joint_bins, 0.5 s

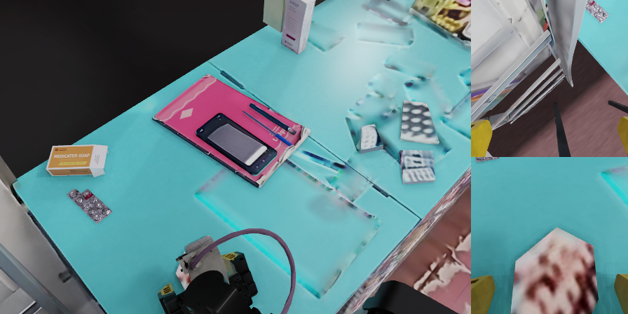R joints 49 118 48 35 20 13, 350 10 18, 76 36 -55, 44 -90 1, 90. L joints 12 78 97 -84 6 11, 273 351 307, 43 -1 -90, -1 -100 1, 94. Camera 68 -33 698, 61 -4 -79, -7 -100 0

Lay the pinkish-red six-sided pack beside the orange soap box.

128 128 128 128 128 128 246 128 128 128 128 128 128 255
